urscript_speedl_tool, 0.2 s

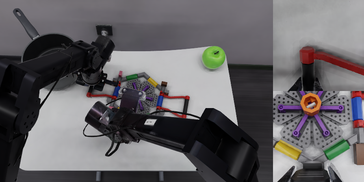R -4 788 272, 16 86 49, 97 -3 -25, 38. L -141 823 405, -12 98 15, 96 16 -24, 14. Camera 841, 1 91 42, 100 -2 0

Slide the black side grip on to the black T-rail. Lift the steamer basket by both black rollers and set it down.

speedl(in_tool([-0.003, 0.002, -0.001, 0.08, 0.00, 0.05]), a=5) # right
rq_move(255) # right
speedl(in_tool([0.000, 0.002, -0.001, -0.01, -0.01, 0.01]), a=5) # left
rq_move(255) # left
